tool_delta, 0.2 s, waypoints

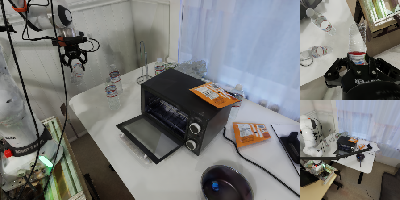R -437 433 851, 5 97 -25, -97 -1 -23, 61. Camera 632, -4 62 78, 100 6 0

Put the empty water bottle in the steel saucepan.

R502500497501500499461
